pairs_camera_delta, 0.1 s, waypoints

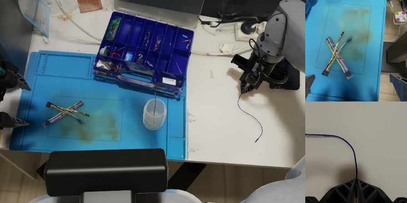R 261 -30 951, -20 60 78, -83 -52 18, 0. L -285 11 733, 39 33 86, 10 91 -40, 83. Camera 846, 7 -40 -91

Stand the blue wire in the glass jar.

R: position x=-5 y=-26 z=-46 rotation rx=+0.7 ry=-0.1 rz=+0.3 grip=-1 | L: position x=+0 y=-1 z=+0 rotation rx=-0.2 ry=+0.1 rz=+0.2
